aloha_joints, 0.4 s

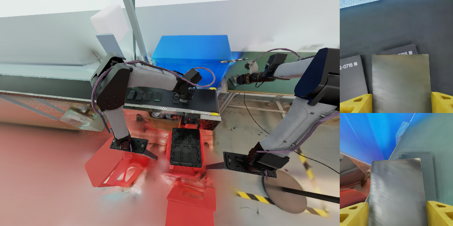R joints -13 124 83 -10 -30 -28, 537 -347 53, 65 36 -66, 46 -89 -3, 48. L joints -47 110 74 -28 -20 -32, 342 23 60, 53 -7 -84, -18 -98 -3, 47. Camera -81 11 546, 49 16 -86, 17 -98 -8
[-0.825, 1.914, 1.283, -0.483, -0.348, -0.555, 0.50, -0.224, 2.161, 1.455, -0.168, -0.524, -0.495, 0.51]

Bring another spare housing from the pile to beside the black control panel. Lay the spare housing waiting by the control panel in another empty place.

[-0.710, 1.735, 1.123, -0.424, -0.294, -0.468, 0.39, -0.129, 1.962, 1.220, 0.008, -0.380, -0.331, 0.40]
